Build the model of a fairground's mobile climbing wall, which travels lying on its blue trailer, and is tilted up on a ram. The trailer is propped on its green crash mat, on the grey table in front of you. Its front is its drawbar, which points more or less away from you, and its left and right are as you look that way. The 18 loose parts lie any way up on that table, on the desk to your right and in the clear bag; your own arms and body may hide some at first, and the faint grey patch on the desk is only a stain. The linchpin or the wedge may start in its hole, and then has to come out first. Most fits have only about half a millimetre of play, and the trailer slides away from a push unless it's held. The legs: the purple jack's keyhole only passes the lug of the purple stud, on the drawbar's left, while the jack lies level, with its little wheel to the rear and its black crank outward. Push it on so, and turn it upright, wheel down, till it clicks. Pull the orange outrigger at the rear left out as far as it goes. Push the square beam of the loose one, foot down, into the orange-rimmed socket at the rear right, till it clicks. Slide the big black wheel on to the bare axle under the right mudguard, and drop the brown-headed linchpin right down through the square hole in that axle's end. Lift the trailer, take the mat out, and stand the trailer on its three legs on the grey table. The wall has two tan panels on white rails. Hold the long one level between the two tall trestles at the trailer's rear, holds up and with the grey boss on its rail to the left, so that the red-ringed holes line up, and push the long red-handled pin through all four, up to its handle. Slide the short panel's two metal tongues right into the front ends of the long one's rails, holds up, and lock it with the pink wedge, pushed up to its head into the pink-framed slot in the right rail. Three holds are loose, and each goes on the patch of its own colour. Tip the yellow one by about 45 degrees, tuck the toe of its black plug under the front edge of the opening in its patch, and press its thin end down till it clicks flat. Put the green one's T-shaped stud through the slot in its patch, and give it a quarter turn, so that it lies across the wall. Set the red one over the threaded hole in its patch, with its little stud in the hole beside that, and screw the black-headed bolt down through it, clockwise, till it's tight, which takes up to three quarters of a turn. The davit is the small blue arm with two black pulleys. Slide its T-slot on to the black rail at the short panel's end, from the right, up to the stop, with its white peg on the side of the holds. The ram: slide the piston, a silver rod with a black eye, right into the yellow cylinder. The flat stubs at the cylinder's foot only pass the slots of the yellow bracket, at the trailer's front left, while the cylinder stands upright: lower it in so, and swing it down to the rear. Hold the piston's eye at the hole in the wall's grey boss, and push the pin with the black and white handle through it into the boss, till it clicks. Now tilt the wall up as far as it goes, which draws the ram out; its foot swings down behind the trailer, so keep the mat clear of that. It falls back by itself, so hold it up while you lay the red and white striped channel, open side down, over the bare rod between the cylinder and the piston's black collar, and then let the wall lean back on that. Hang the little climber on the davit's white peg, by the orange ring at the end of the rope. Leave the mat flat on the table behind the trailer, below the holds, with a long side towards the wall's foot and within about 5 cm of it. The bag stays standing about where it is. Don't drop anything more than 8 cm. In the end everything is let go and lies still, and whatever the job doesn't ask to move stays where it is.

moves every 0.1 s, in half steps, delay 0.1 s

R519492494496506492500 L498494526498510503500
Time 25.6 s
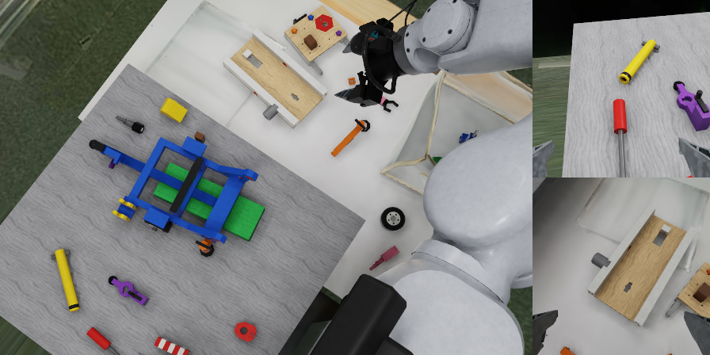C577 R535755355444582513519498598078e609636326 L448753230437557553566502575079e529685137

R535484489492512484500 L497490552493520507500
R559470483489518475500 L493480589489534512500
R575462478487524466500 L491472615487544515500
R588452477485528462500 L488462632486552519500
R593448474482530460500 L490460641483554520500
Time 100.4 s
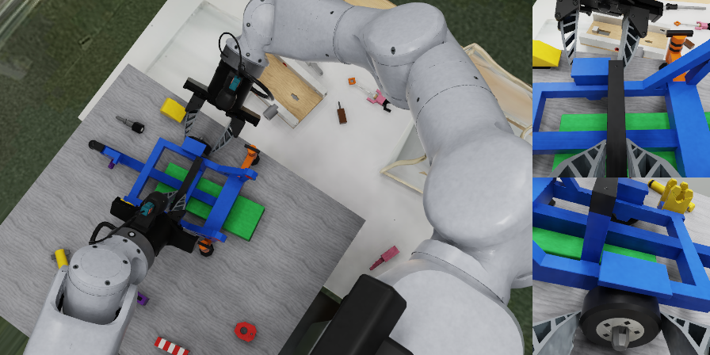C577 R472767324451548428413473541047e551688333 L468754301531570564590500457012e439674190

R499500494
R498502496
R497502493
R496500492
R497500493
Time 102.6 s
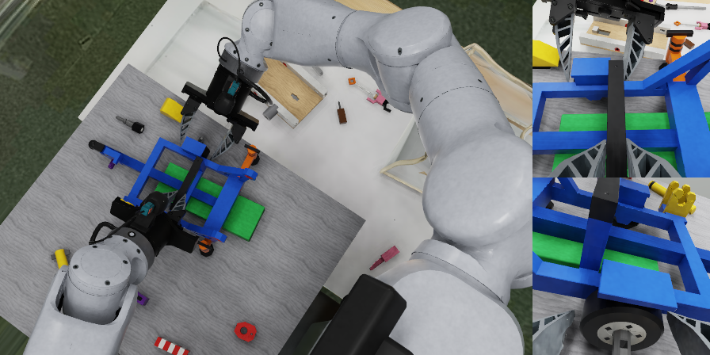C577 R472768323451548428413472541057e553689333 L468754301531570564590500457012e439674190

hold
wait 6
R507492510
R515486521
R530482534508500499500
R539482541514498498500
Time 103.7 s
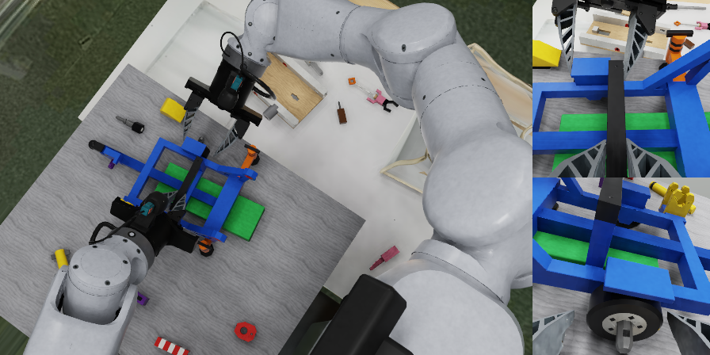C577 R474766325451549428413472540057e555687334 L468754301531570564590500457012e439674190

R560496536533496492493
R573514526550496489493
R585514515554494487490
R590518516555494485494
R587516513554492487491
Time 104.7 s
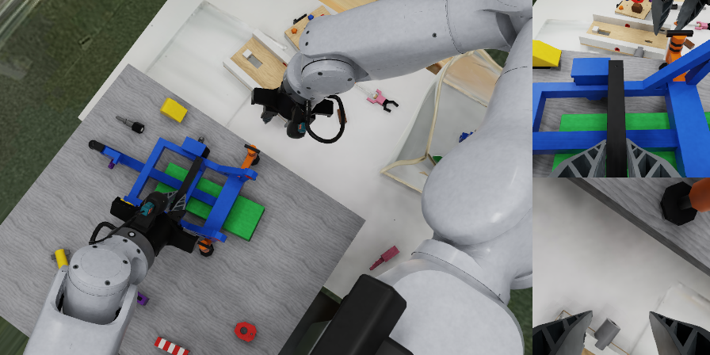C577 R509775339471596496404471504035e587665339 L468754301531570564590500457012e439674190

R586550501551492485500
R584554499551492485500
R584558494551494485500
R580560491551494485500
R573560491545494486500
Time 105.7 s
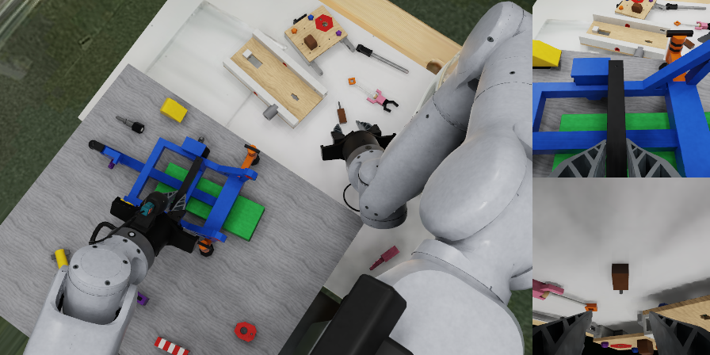C577 R544796345487571570402500481035e582684332 L468754301531570564590500457012e439674190

R500504497
R502504497
R501502496
R501502496
R500502497
hold
R500502497
R500502497
R500502497
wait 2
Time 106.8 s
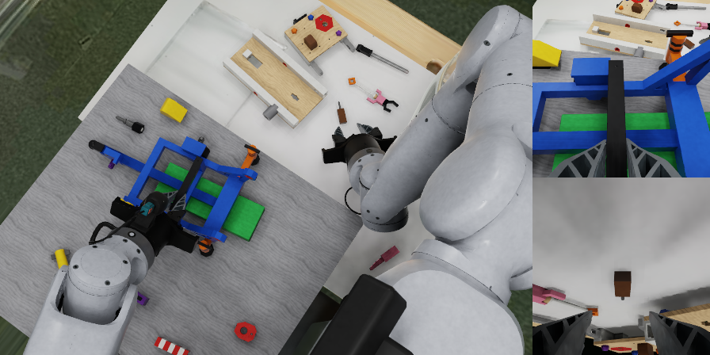C577 R544796345486571569402500481035e582686332 L468754301531570564590500457012e439674190

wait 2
R499508504
R499516509
R497526518
R495532521
R494532523e507524480
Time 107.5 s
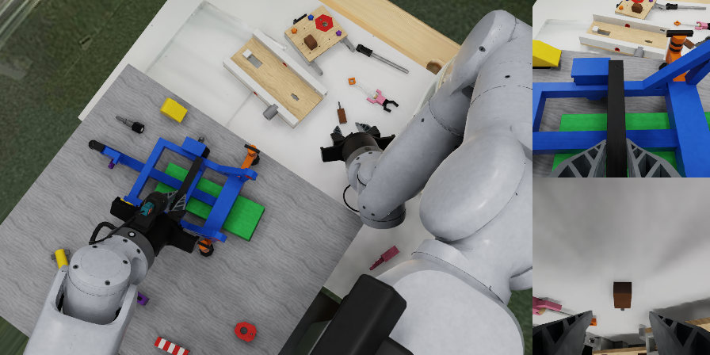C577 R543801348486571569402500481035e581688330 L468754301531570564590500457012e439674190

R495530521e511524478
R505522514
R504516508
R498508506
R499504504
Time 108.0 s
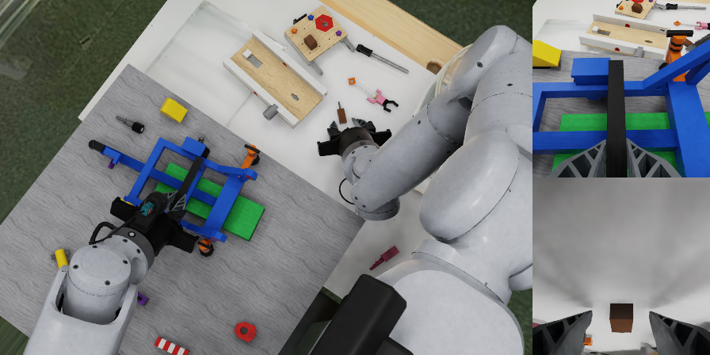C577 R542806351487571569402500481035e582691327 L468754301531570564590500457012e439674190

hold
Re510504493
R499500502500502500465e509504494
R506502499500502500465
R501500498500500500480
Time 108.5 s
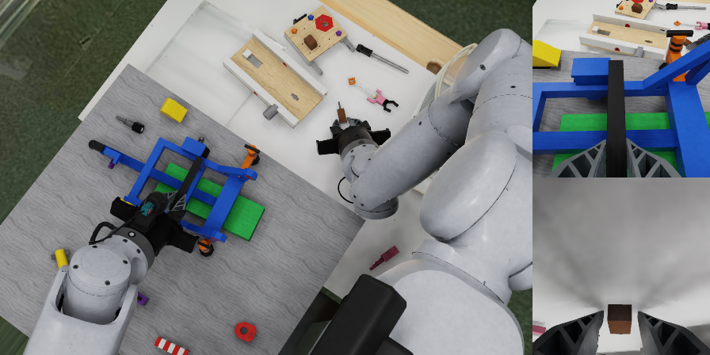C577 R542806352487571569402500481017e583692326 L468754301531570564590500457012e439674190

R500500500500500500488
R500500500500500500488
R500500500500500500488
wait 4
R500484500
R500468500
R493444503496502499490
R486430502492504501490
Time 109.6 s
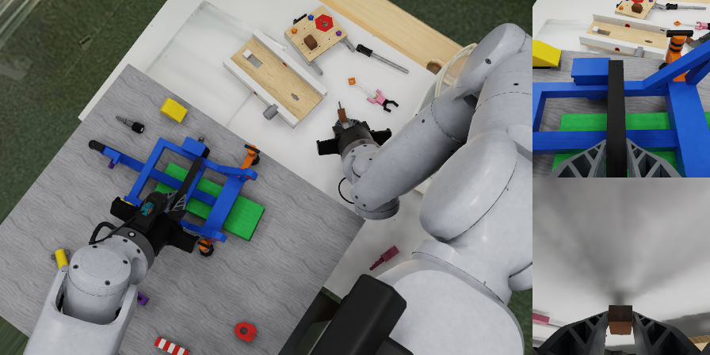C577 R542801350488572568402500482013e585687329 L468754301531570564590500457012e439674190

R450422494471510506490
R426420483451516506490
R399408489449516512490
R401410490449516512490
R401414487447518511490
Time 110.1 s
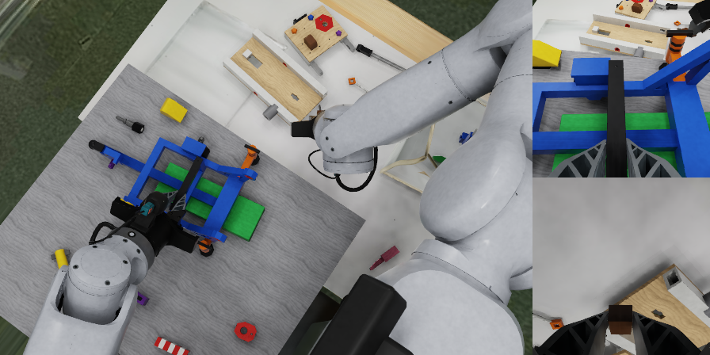C577 R525783342491594532400491497013e587673336 L468754301531570564590500457012e439674190

R399416489447520511490
R401426490449518510490
R402434488449518510490
R400444484447518511490
R402452481449518510490
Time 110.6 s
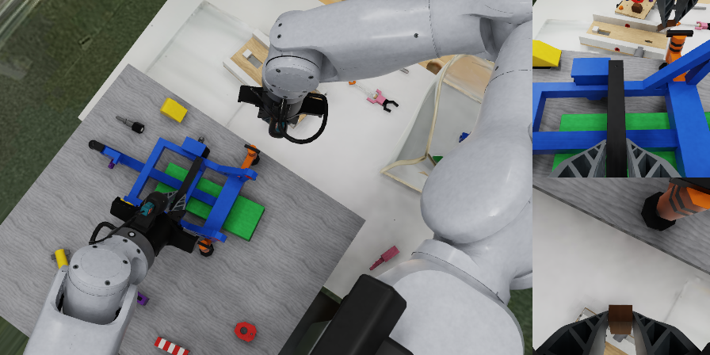C577 R502766335485597482403489520013e580672338 L468754301531570564590500457012e439674190

R404460480447518509490
R402462476444518509490
R409466479450518508490
R415468478455516507490
R434476482464512506490e438514497
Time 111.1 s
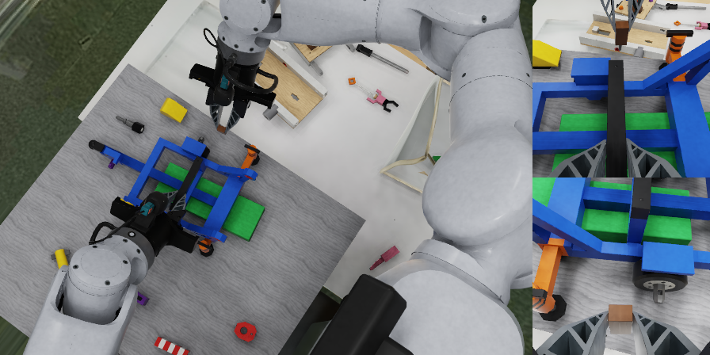C577 R482757330475580446407496537013e567680338 L468754301531570564590500457012e439674190

R451482486474508506490e450504498
R477492498490504500490
R490496500
R500500500
hold
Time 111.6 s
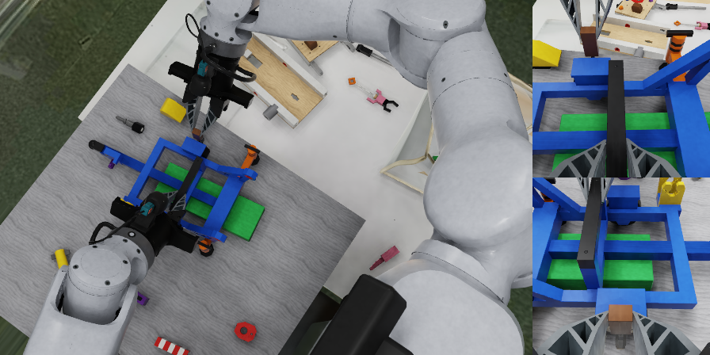C577 R474754327470570436410500543013e558682337 L468754301531570564590500457012e439674190

hold
R502502501
R502504501
R502504501
hold
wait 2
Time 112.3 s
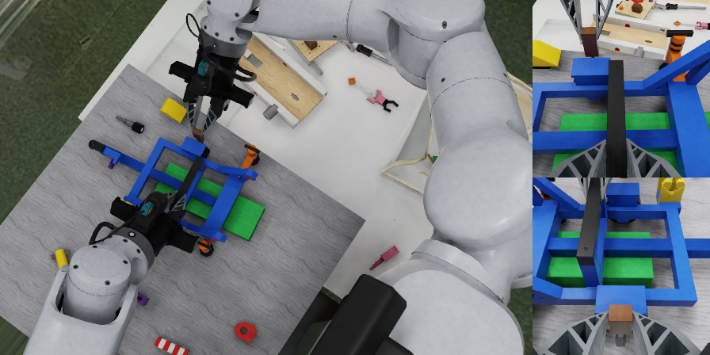C577 R474755327470570436410500543013e558682337 L468754301531570564590500457012e439674190

hold
R500504500
R500506500
R501506498
R501506498
R500506500
R500506500
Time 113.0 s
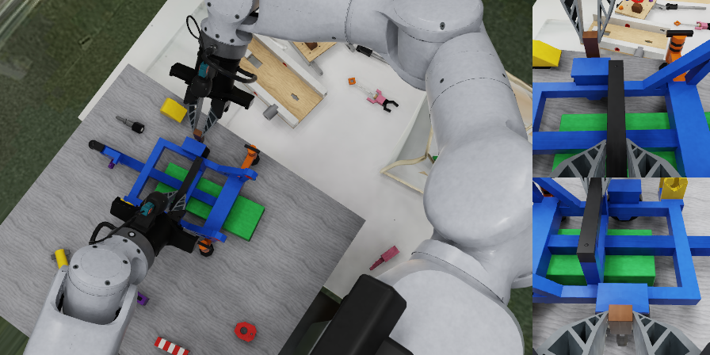C577 R474756327470570436409500542013e558683337 L468754301531570564590500457012e439674190

R500506500e496490505
R500506500e495488506
R502504501
R502504501
R502506501
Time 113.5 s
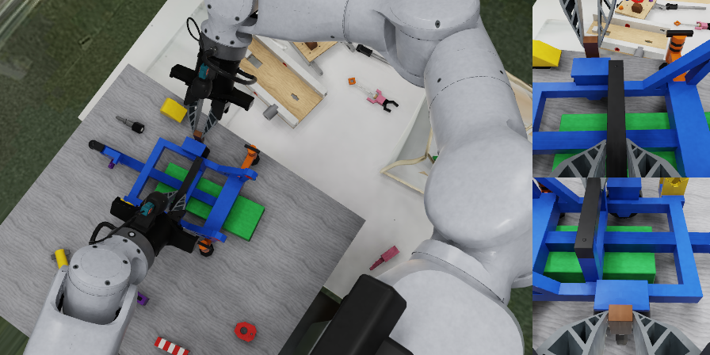C577 R474757327470570436409500543013e557682338 L468754301531570564590500457012e439674190

R500504500
hold
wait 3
R502504501
R502506501
R500508500
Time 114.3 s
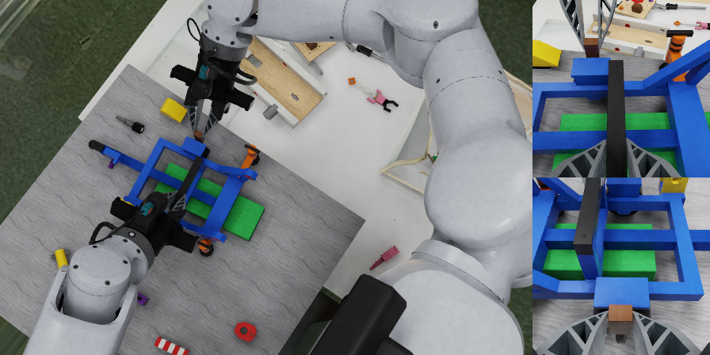C577 R474758327470570436409500543013e557682338 L468754301531570564590500457012e439674190

R500508500
R500506500
R500506500
R502506501
R500506500
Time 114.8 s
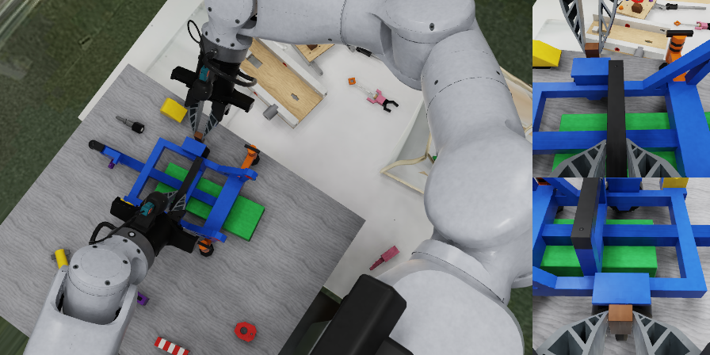C577 R474760327470570436409500543013e556682337 L468754301531570564590500457012e439674190

R500506500
Re496490505
Re496490505
hold
hold
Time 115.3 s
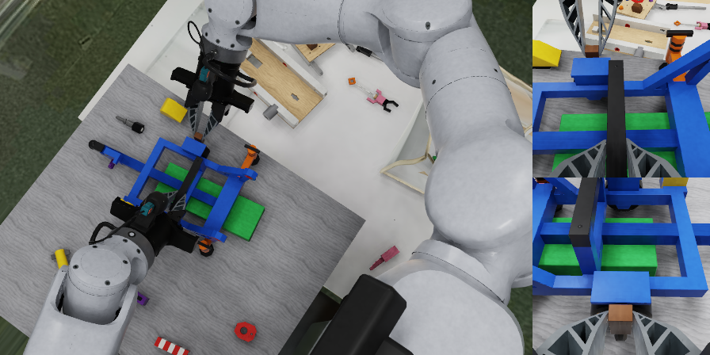C577 R474760327470570435409500543013e555682338 L468754301531570564590500457012e439674190

hold
R502502501500500500514 L500500500500500500514
R502500501500500500508 L500500500500500500508
R502500501500500500505 L502498501500500500505
L499494504
L499494504
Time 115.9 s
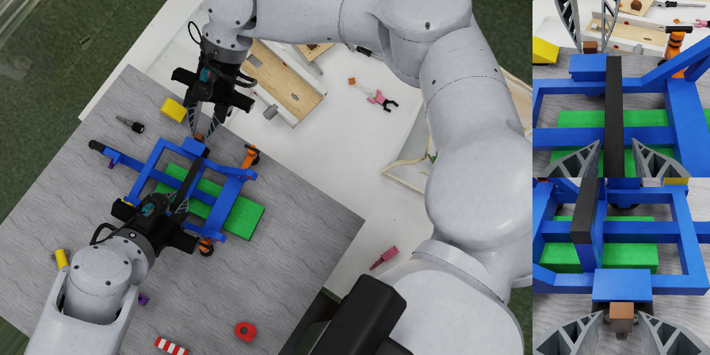C577 R474761327470570436409500542021e555682338 L469755300530571563590500457020e439674190

L499494504
L499494504
L499494504
L500494503
L500496503
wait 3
R504494505 L494488491
R506486512 L490476480
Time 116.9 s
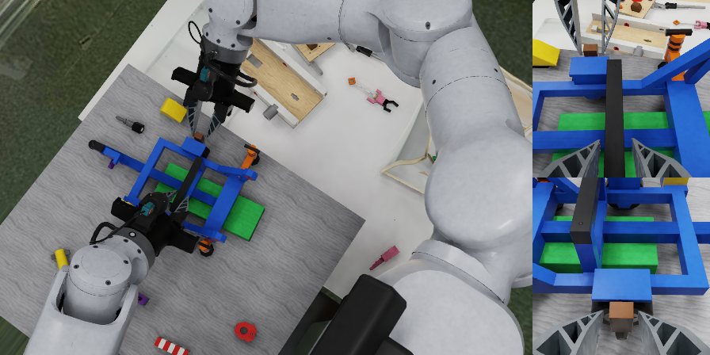C577 R475760328470570435409500542021e556681338 L468753300531570564590500457020e438673188

R509478521 L483472465496492499500
R509470529 L477474456490482497500
R507474525 L476490451480464493500
R503480520 L475504450471450492500
R503490510 L483512445468446489505
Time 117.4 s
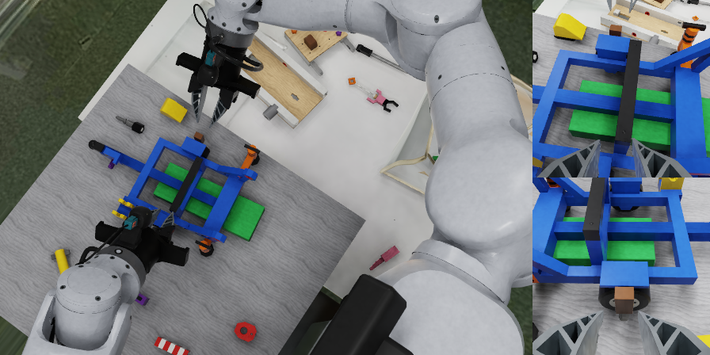C577 R477755332470570435409500542021e557679339 L463750291520577561597493476020e439671181

R499494504e498486506 L483512448468446489505
Re495486506 L483514448467446488505e517532487
R499498504 L485512449465446490500e512530497
L486512451468446489500
L487512453468446489500
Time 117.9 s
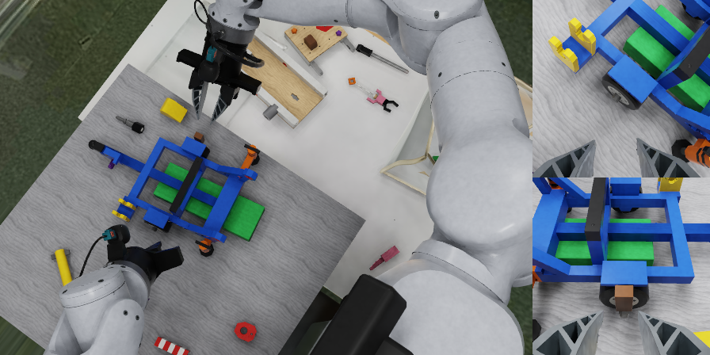C577 R477754333470570435409500542021e557677340 L457753276501592539593485532026e441676177

L481514452467444491505
L480514453467446491505
L479512458470450491505
L480510463473454493500
L484508471479466495500
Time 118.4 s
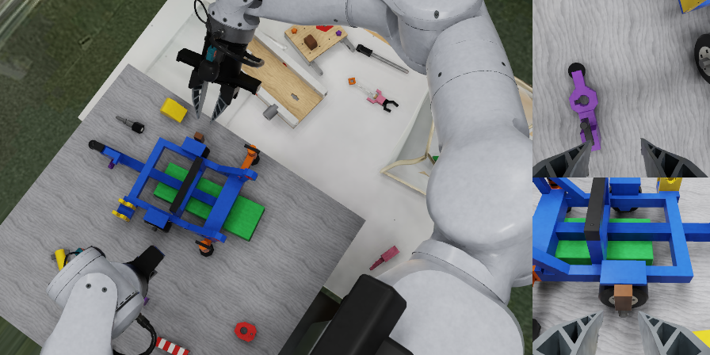C577 R477754333470570435409500542021e557677340 L452757263498600509565494576032e441678181

Re496488505 L490506480485476497500
Re496488505 L493502490491486499500e492486511
R502500504 Le491486509
L496500502
hold
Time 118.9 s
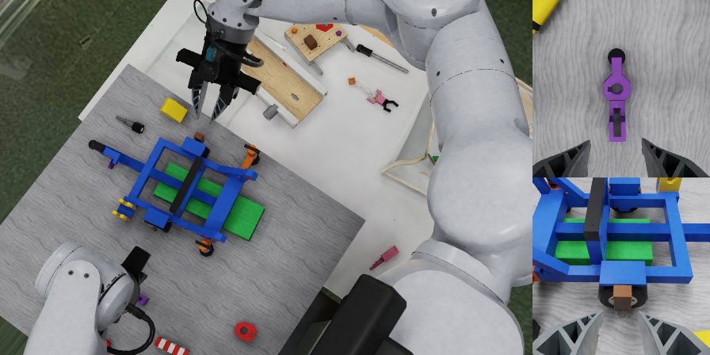C577 R477754333470570435409500542021e556675341 L450758260500600499552501585032e440677184

hold
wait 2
L501510498
L501518498
L502532497
L502542497e499500509
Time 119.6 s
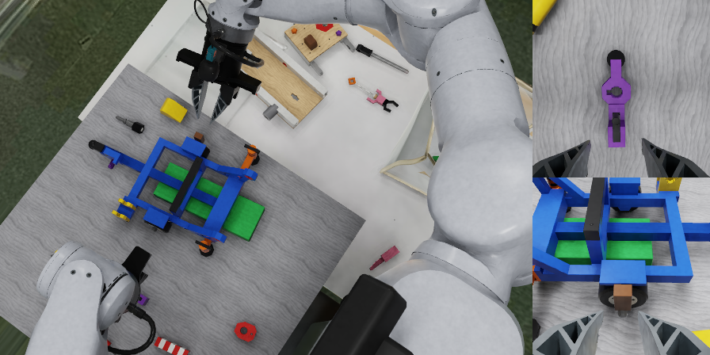C577 R477754333470570435409500542021e557675341 L450760260500600500552500586032e440677185

L505544494e499498509
L499538494
L501528498
L504520498
L501512498
